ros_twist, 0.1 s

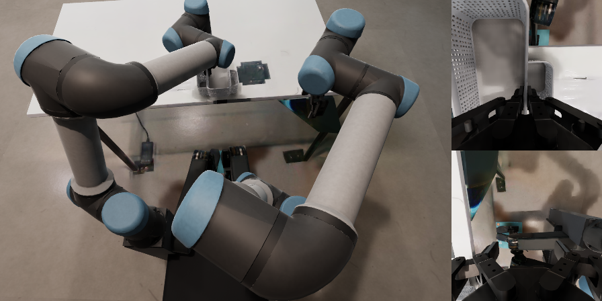R 337 -295 238, 1 0 -100, -99 -11 -1, 85. L 602 49 104, 1 -5 -100, -9 99 -5, 5. Camera -164 -50 888, 46 2 -89, 2 -100 -1

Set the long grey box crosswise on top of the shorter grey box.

right_twist: {linear: {x: 0.000, y: 0.000, z: 0.000}, angular: {x: 0.00, y: 0.00, z: 0.00}}
right_gripper: {position: 0.085}
left_twist: {linear: {x: 0.002, y: -0.001, z: -0.028}, angular: {x: 0.00, y: 0.00, z: 0.00}}
left_gripper: {position: 0.000}
